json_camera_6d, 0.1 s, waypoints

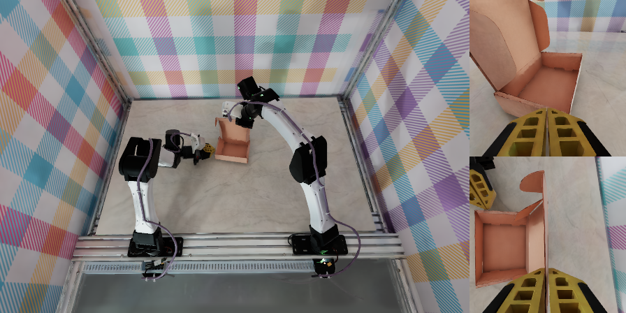R 19 -150 999, -34 15 93, 15 -97 21, 1. L -99 -27 1073, 95 -8 30, 22 85 -48, 0. Camera 963, -1 -50 -86
{"right": {"position": [0.019, -0.150, 0.999], "rotation": [-0.928, -0.207, -0.310, 0.147, -0.967, 0.206], "gripper": 0.001}, "left": {"position": [-0.099, -0.027, 1.073], "rotation": [0.214, -0.523, -0.825, 0.223, 0.848, -0.480], "gripper": 0.000}}

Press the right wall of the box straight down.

{"right": {"position": [0.020, -0.146, 0.999], "rotation": [-0.924, -0.216, -0.315, 0.133, -0.956, 0.263], "gripper": 0.000}, "left": {"position": [-0.098, -0.021, 1.080], "rotation": [0.220, -0.534, -0.816, 0.221, 0.842, -0.492], "gripper": 0.000}}
